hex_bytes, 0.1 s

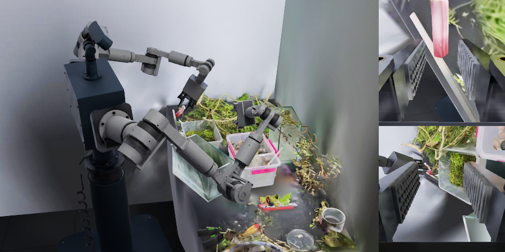R 191 1030 1577, -17 59 79, 13 81 -58, 40. L -33 1253 2008, -41 89 21, 79 46 -41, 30. Camera 1315, 0 56 83, 100 0 0

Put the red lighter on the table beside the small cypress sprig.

8008008008008008007DF7F87FC7478087FE7FF9CC
